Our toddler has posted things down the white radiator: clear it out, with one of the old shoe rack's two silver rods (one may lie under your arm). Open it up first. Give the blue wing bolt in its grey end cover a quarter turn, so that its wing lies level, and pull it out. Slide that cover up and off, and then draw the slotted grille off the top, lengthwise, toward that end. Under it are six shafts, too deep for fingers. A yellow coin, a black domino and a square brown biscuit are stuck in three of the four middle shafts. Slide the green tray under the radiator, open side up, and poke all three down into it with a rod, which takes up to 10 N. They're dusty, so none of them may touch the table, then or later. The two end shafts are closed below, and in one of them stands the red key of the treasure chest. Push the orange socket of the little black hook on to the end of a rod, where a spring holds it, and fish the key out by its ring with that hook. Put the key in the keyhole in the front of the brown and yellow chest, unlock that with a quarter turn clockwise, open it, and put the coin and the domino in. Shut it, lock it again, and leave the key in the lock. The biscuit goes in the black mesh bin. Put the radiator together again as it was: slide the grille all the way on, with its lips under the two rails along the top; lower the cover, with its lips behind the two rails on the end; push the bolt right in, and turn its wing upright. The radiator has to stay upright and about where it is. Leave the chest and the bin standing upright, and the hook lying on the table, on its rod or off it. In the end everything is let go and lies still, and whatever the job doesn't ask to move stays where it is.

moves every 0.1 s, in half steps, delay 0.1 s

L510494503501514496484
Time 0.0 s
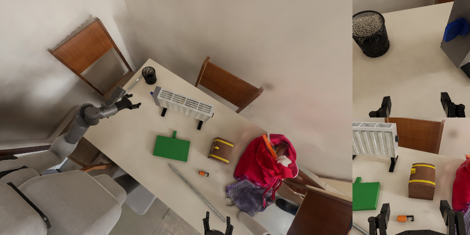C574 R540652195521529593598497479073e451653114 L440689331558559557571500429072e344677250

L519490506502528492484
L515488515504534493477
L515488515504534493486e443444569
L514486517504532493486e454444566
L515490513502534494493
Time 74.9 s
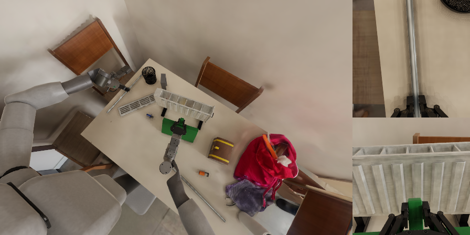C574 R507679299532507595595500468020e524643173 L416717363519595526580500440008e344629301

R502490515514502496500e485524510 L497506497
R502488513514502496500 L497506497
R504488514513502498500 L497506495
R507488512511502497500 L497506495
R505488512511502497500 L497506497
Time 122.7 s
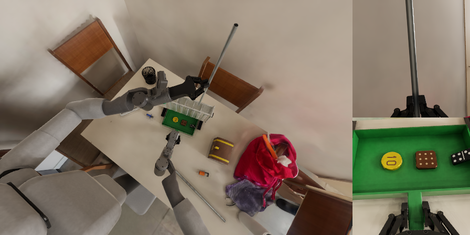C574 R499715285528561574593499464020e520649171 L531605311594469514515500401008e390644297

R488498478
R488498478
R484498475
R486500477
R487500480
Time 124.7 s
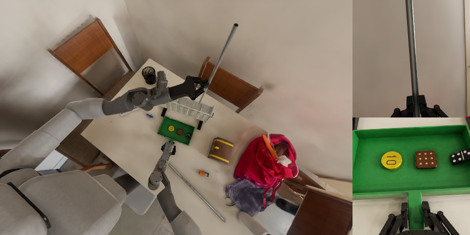C574 R492715270528561574593499464020e521647161 L531605311594469514515500401008e390644297

R495500490
R495500490
R495500490
R493502490
R493502490
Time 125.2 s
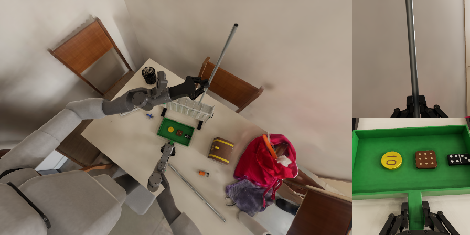C574 R491715268528561574593500464020e521647160 L531605311594469514515500401008e390644297

R494502492
R495502494
R497502495
R497502497
R497502497
R497502497
R497502497
R497502497
R497502497
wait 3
R498502499500500500514
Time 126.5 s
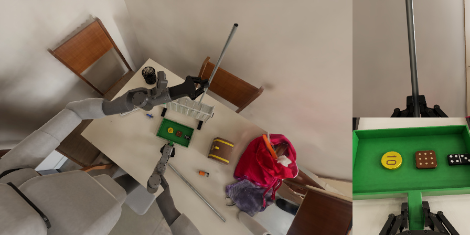C574 R491715267528561574593500464020e521647159 L531605311594469514515500401008e390644297

R498502499500500500509
R503496505502500501505
R504494507
R507494506
R507494506
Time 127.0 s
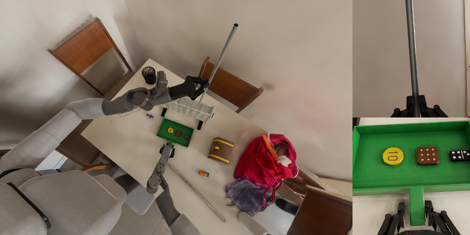C574 R490716266527562574594500465029e521647159 L531605311594469514515500401008e390644297

R507494506
R507494506
R507494506
R507494506
R505494506
R503496505
R501496502
hold
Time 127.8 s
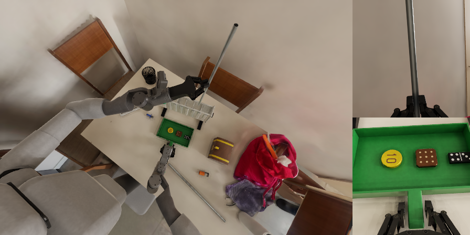C574 R490715266528561574594500465029e521647159 L531605311594469514515500401008e390644297

hold
R501486498501498498516
R504476495499494498516
R504470493499494498511
R504468493498494499500
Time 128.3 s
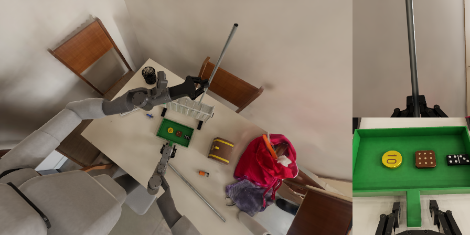C574 R491713266527561574594499467044e522645158 L531605311594469514515500401008e390644297

R502468492498494499500
R506468493499494498500
R503478497
R509488492497490497500
R515494485493480496500
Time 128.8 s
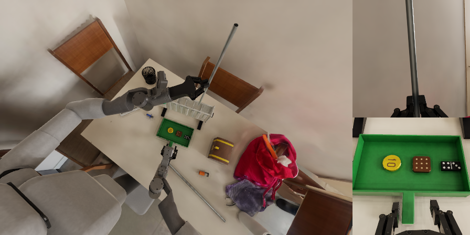C574 R492707264524563574596497472044e524639154 L531605311594469514515500401008e390644297

R525496480491478495500
R521496485495486496500
R521496485495486494500
R518498482491480495500
R525498480491478495500
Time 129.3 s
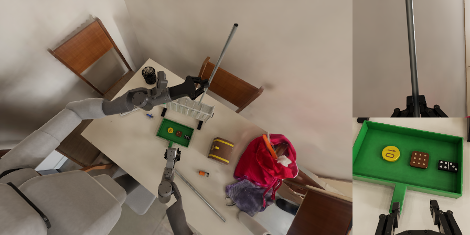C574 R496706259513567573599493489044e526630148 L531605311594469514515500401008e390644297

R520496487495486494500
R525498486493486494500
R520500483491480495500
R530498482492480493500
R523498486495486494500
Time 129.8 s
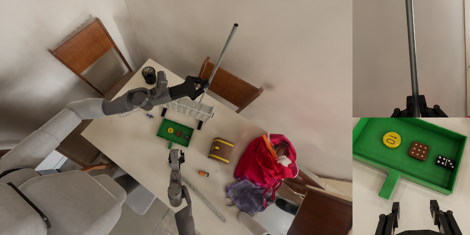C574 R500706255503572569599490507044e526622142 L531605311594469514515500401008e390644297

R523496486495486494500
R521498483493482496500
R530498482492480493500
R524498488493486494500
R524498488493486494500
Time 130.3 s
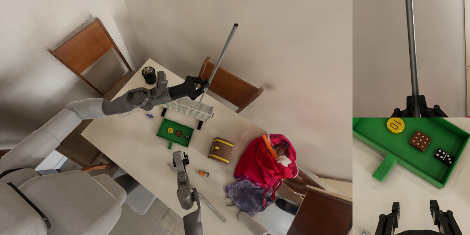C574 R505706251495576565596487523044e525617139 L531605311594469514515500401008e390644297

R521498483493480496500
R530496482493480494500
R524496488495486494500
R522496490495486496500
R523498486493482496500
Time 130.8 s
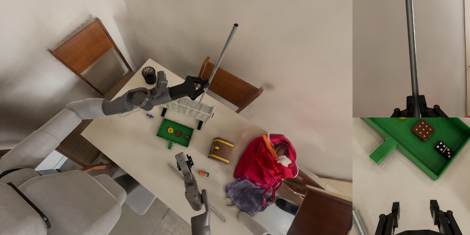C574 R509705247487580559591486539044e525615137 L531605311594469514515500401008e390644297

R530498484492480493500
R522498488493486494500
R524496490495486494500
R523498484493480496500
R528496483491480495500
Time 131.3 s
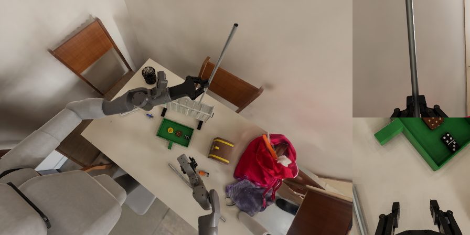C574 R514705242481584550583486555044e525614137 L531605311594469514515500401008e390644297

R522496490495486496500
R519496491497484495500
R521500485493480494500
R525498484491480495500
R519496491495486496500
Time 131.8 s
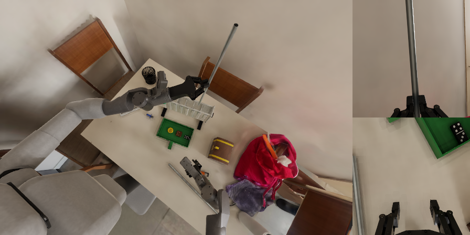C574 R519705238477588541572487569044e525613138 L531605311594469514515500401008e390644297

R519498491495486494500
R519498485493480496500
R525498484493478496500
R521498492495486496500
R519498491493486496500
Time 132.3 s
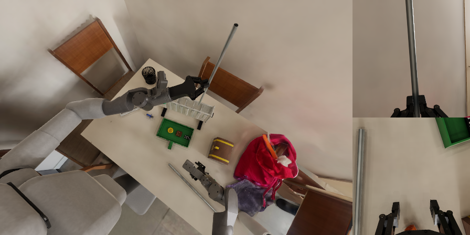C574 R524705233474591531559490580044e526614140 L531605311594469514515500401008e390644297

R518498487493480494500
R522498488493480494500
R518498489495484496500
R517498490495486496500
R515500490495486496500
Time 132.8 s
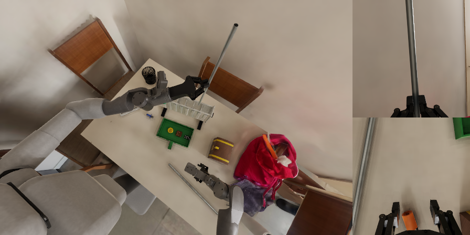C574 R528704230473594522546493588044e527614143 L531605311594469514515500401008e390644297

R515500492495488496500
R513500491495490496500
R510500493497490497500
R509500492496490499500
R508502494496492499500
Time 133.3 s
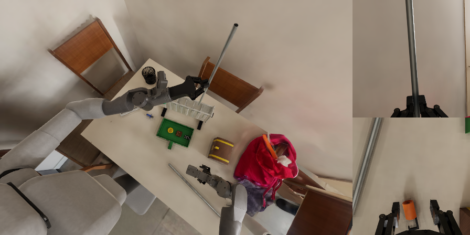C574 R531704227473595515537495593044e528615145 L531605311594469514515500401008e390644297

R507502496499494498500
R506502493498494499500
R507500492496492499500
R508500494497492497500
R507500496497494497500
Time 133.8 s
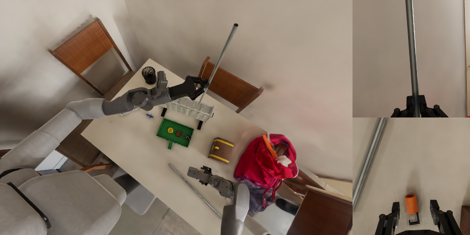C574 R533704226474596511531497595045e529615146 L531605311594469514515500401008e390644297

R508502494496494499500e505488512
R507502496496494499500e505486512
R509500496499494498500
R507500496499492498500
R507502492496492499500
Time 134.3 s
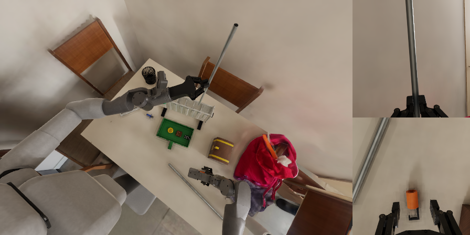C574 R535704224474596508526499597045e529613148 L531605311594469514515500401008e390644297

R506500493496494499500
R505500497
hold
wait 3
R501512498
R500520500
